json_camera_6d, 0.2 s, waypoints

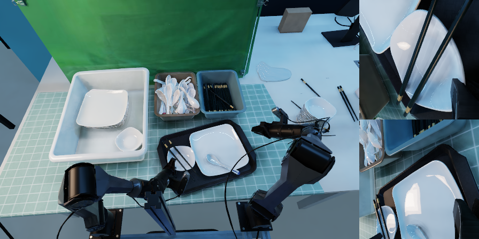R 341 45 920, -60 0 80, 73 42 54, 14. L -25 218 904, 30 -11 95, -33 92 21, 2. Camera 926, -3 -55 -83
{"right": {"position": [0.341, 0.045, 0.920], "rotation": [0.338, -0.908, 0.246, 0.728, 0.418, 0.542], "gripper": 0.014}, "left": {"position": [-0.025, 0.218, 0.904], "rotation": [0.892, 0.381, -0.245, -0.335, 0.919, 0.210], "gripper": 0.002}}

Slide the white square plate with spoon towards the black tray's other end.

{"right": {"position": [0.341, 0.045, 0.919], "rotation": [0.332, -0.909, 0.254, 0.724, 0.418, 0.548], "gripper": 0.015}, "left": {"position": [-0.025, 0.221, 0.909], "rotation": [0.891, 0.385, -0.240, -0.339, 0.916, 0.212], "gripper": 0.000}}
